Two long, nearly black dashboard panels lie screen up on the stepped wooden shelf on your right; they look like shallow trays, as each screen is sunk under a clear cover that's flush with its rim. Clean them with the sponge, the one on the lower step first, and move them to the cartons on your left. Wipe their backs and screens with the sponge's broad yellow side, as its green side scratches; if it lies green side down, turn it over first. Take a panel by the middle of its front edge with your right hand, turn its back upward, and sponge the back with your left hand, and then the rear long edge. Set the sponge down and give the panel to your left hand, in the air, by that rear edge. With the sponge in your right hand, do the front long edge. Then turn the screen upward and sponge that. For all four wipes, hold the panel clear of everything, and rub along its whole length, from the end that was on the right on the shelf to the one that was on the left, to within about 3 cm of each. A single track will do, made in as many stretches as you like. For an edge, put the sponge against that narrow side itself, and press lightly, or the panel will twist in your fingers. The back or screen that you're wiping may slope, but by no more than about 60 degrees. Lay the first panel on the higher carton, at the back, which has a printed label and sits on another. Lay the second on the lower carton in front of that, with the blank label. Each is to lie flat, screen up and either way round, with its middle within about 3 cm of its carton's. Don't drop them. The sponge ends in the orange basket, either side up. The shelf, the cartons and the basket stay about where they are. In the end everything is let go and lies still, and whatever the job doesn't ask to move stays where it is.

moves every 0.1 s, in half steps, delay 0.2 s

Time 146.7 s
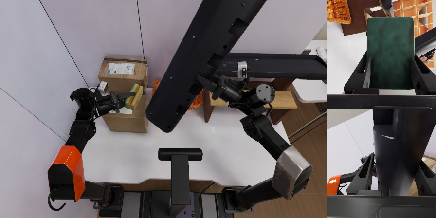C557 R529604351417468545532540586054 L473647356591507540514402486051

R529444467518504513490 L499502492
R525452469516504509490 L498500496
R522458469512502507490 L497498498
R522458469512502507490 L497496498
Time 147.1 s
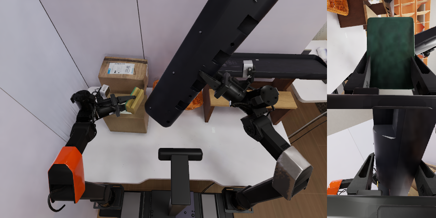C557 R530601350419463545531538587054 L473649355592507538512401490051

R521458468512502507490 L497496498
R522456469514502508490 L498496499
R522456469514502508490
R521456468514504508490
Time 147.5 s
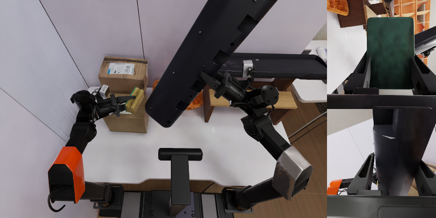C557 R530601350419463545531538587054 L473649355592507538512401489051

R521456468514504508490
R522456469513504509490
R522456469513502509490
R522456469514502508490
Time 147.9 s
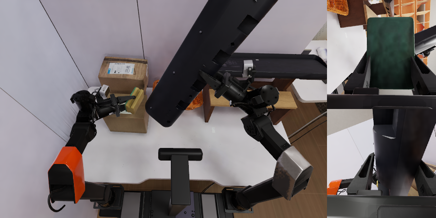C557 R531601351419463546532538587054 L473648355592507538512401490051

R521458468514502508490
R521458468514502508490
R500500500500500500490
hold
R502494497
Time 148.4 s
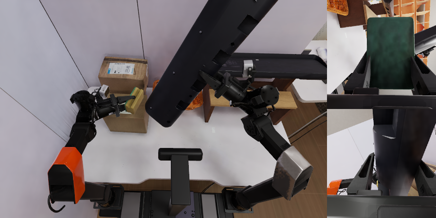C557 R530602351419463545531538587054 L473648355592507538512401490051

R508484493505502504490
R513472485511502505490
R514466481511502505490
R514466481511502505490
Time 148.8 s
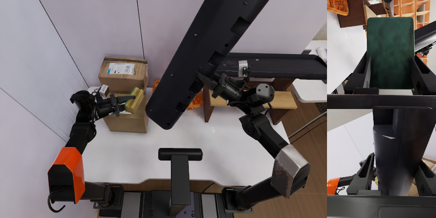C557 R529605353418467546532541586054 L473648355592507538512401490051

R514466481510502507490
R514466481511502508490
R514466481512502507490
R516466482511502505490
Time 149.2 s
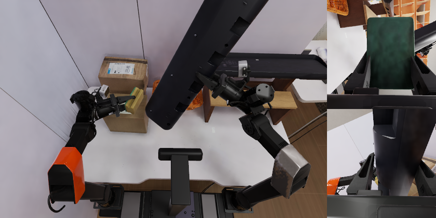C557 R529605353417467546532541586054 L473648355592507538512401490051

R514466481511502505490
R513466479511502505490 L504508498498500499490
R514466481510502507490 L506516495497500498490
R515464479510502507490 L513532489492500497490
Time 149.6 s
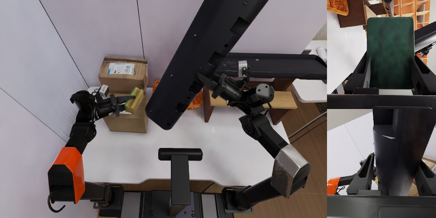C557 R529606353417468546531541586054 L473648355592506538511401490051

R517464477511502508490 L519542484491500496490
R518464476512502507490 L524542478490500497490
R516464475512502507490 L525540476490500497490
R516464472512500507490 L529526474
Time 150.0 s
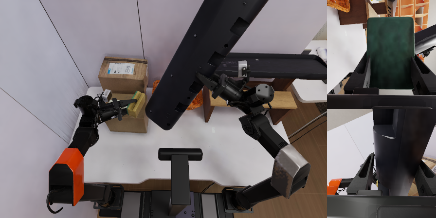C557 R529606353417468546531541586054 L475655353592507539509400496051

R516466472512500507490 L531516475
R515468469512500504490 L531498481506504505490
R514470468512498504490 L531488485510506510490
R512474467510496503490 L530478490515510513490
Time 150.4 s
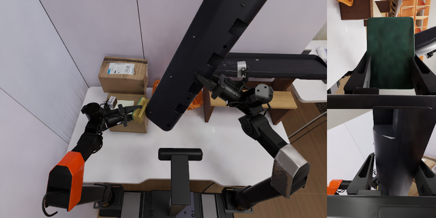C557 R528607353417469545531541586054 L480660350591508540509400499051

R512476467510496503490 L526468492519512514490
R512480464510496500490 L531460495518506503490
R508484459511494498490 L537456497516500492490
R507488456511492498490 L541454495517498487490
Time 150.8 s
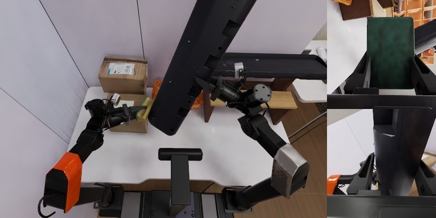C557 R527611352413472542528542586054 L485654348592511537517402487051

R507486456510492500490 L539452494517498487490
R509484454512494501490 L538448496517498487490
R509482454512494501490 L536446499515498489490
R507482453512492504490 L534442500515498489490
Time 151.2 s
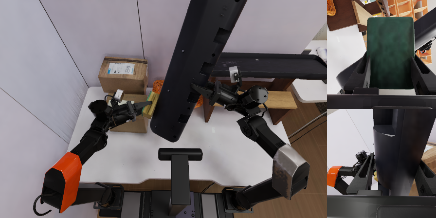C557 R525617349410478537526542587054 L491645348591498541509403476051

R507482453512492504490 L530442502515498489490
R506486455510492503490 L529442504514498491490
R506488455510492503490 L528444506514498491490
R505488456510492503490 L525444506516496492490
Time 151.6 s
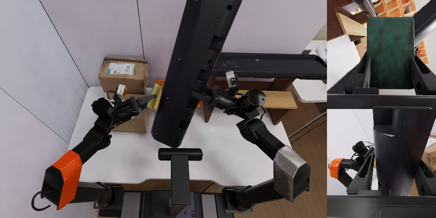C557 R524622345407482531521543588054 L496631349588486545503406466051

R503488455512492501490 L523446509516496492490
R501490454512490501490 L523444509517496490490
R501494454509490501490 L522446511517496490490
R501498454509490501490 L521448513516498492490
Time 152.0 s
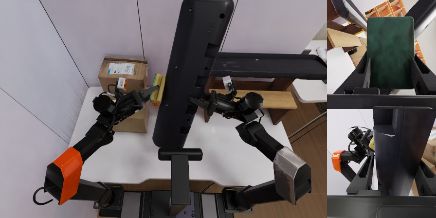C557 R523626342405484528519542589054 L498621351585477547499410457051

R499500454509488501490 L518448513516498492490
R497502453507486500490 L515448516518496493490
R496504455506488502490 L515450516518494493490
R495506452506486502490 L514450518518494493490
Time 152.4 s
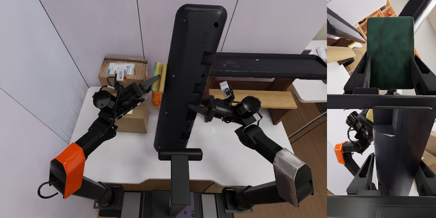C557 R522631339404486523515543589054 L499610353581466547496416446051

R495508452506486499490 L514452518516496495490
R494510451504486498490 L512452521516496495490
R494510451504486501490 L509454524518494496490
R493512452504486501490 L503458530518492496490
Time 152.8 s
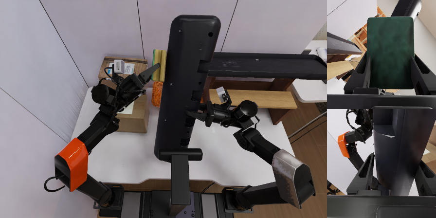C557 R520637334402489516510544589054 L499597356576455546495425434051

R494512454504486501490 L502460531517492497490
R494512454504486501490 L499460532517492497490
R497512453504486501490 L498460530518492496490
R499512454506486499490 L496464532520492497490
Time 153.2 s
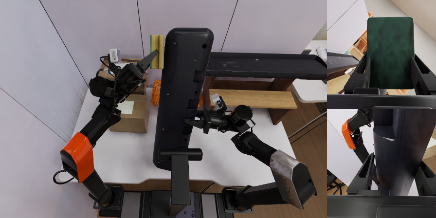C557 R518643330401491511505546589054 L497587359572447544497434425051

R499512454506486499490 L498466533518492499490
R499504457506488502490 L496472532516492499490
R502500460506490502490 L494478528513492499490
R505488466509492504490 L471484519512492501490
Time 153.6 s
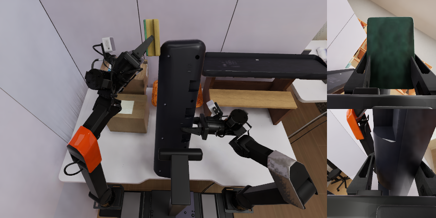C557 R516650325400495503500548588054 L494577362568438540500445416051

R510476473511496505490 L444482509512492501490
R519466477513500509490 L452498502511492508490
R530460480513502509490 L470512493508492516490
R543450482516508512490 L501548491503496530490
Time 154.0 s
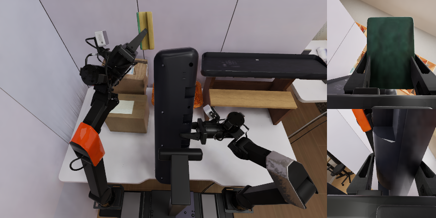C557 R516654321400497499498549587054 L487576364569438538506453412051

R552444486518512513490 L523576489502498541490
R552442486519514511490 L541612488501502550490
R549442484520512510490 L550632482500506554490
R540448480519508509490 L557648477500510554490
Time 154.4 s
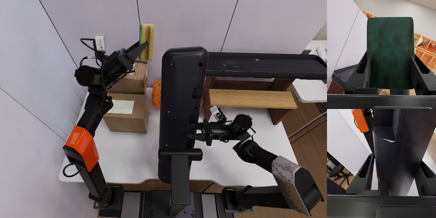C557 R522650321400495504501546589054 L491590363582457537519459411051

R533452482518506506490 L558652471502512551490
R525458483516504505490 L558656468503514547490
R521460485514502505490 L558658468501516546490
R518462486515502503490 L556660467501518546490
